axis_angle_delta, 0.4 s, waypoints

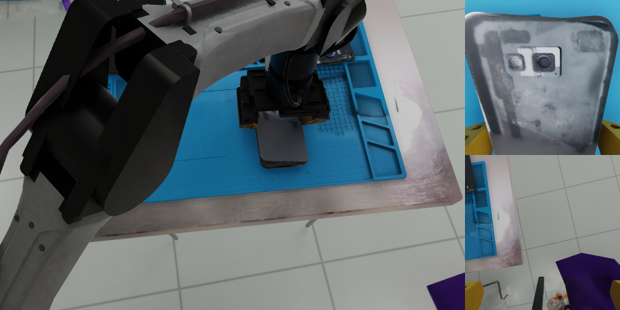R 277 -354 320, 47 1 -88, 1 -100 -1, 94. L 345 -3 20, -2 2 -100, 12 -99 -2, 72. Camera 42 61 570, 40 1 -92, 3 -100 1

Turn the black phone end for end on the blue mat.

right position: 0.0 0.0 0.0
left position: 0.0 0.0 0.1; rotation: -0.88 -0.22 0.41 0.4; gripper: 8.4
